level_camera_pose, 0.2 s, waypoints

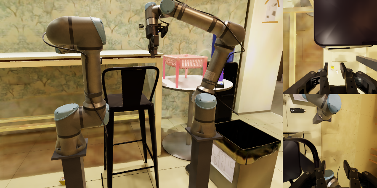R 74 71 1075, 7 90 -43, 23 -43 -87, 50. L -346 285 1316, 17 98 8, 21 4 -98, 36. Camera 1160, 0 28 96, 100 1 0
R519518519507590457523457413050 L414571579517598508521504402036

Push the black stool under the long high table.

R523524503508596474549473417053 L411561576522597509522504402047
